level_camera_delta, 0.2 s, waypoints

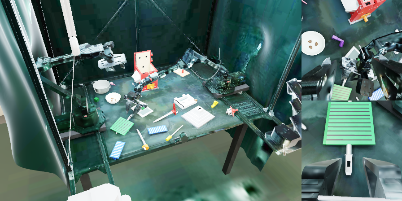R -124 907 1015, -39 71 -59, -89 -12 45, 32. L -178 639 1097, 30 79 54, 95 -32 -5, 55. Camera 936, 0 62 78, 100 0 0

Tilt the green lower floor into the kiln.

R503516501501500498499 L500500500500500500500
